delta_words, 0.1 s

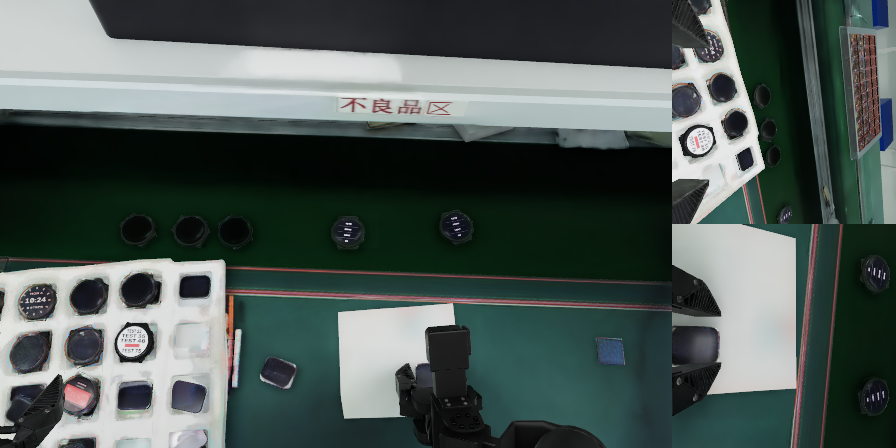R 134 861 121, -3 87 50, 100 0 7, 44. L -353 680 113, 25 59 77, 96 -3 -29, 108. Camera 878, 0 93 38, 100 0 0

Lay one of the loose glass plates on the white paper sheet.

R left 8 up 28 near 1 ccw 3 close 1
